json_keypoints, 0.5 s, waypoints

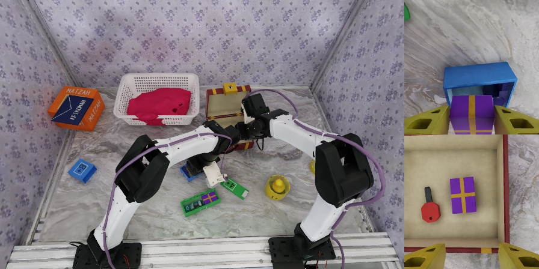R 401 -169 99, 46 8 -89, 12 -99 -3, 42. L 281 21 57, 13 26 -96, -58 81 14, 33. Camera -122 35 848, 57 -4 -82, -4 -100 2
{"right": {"points": [346.3, -178.0, 204.9, 397.8, -137.8, 99.5, 405.0, -199.3, 97.8]}, "left": {"points": [266.1, -10.3, 171.9, 266.1, 42.7, 61.0, 296.9, -0.3, 53.3]}}

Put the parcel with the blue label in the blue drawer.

{"right": {"points": [344.5, -180.6, 198.1, 395.6, -140.2, 92.9, 402.8, -200.9, 90.8]}, "left": {"points": [268.0, -9.8, 173.1, 271.2, 38.0, 61.1, 295.7, 3.7, 55.2]}}
